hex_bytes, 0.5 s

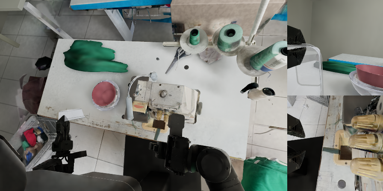R -135 732 -65, -43 90 2, 89 42 -16, 29. L -620 715 68, -11 2 99, 6 100 -1, 2. Camera 858, -26 94 21, 97 26 0

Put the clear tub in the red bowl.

800800800800800800AF780B7328143E868667BFF3
